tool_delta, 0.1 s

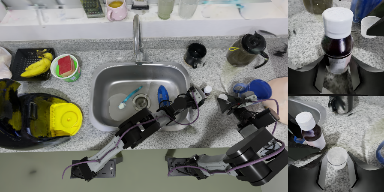R 385 759 246, -40 17 90, 92 4 40, 40. L 302 802 278, 87 -2 49, 49 0 -87, 47. Camera 1001, -1 95 32, 100 1 0

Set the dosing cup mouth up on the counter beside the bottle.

R475509498499504497488 L500500500500500500455
